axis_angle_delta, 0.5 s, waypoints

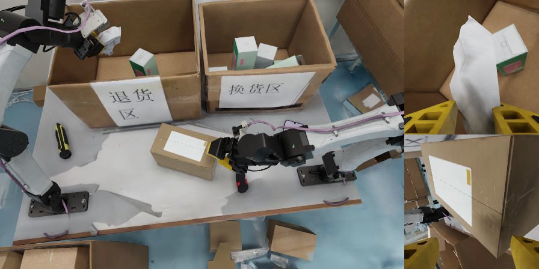R 52 -78 171, 29 75 -60, -24 -54 -80, 61. L 408 246 333, 59 -35 -73, -76 -54 -36, 25. Camera -205 -24 865, 44 -3 -90, -11 -99 -2

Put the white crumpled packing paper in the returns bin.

right position: 0.4 -1.1 -0.9; rotation: -0.92 -0.15 -0.35 2.9; gripper: 6.0
left position: 0.6 1.9 -7.7; rotation: 0.08 0.79 0.61 17.1; gripper: 2.3
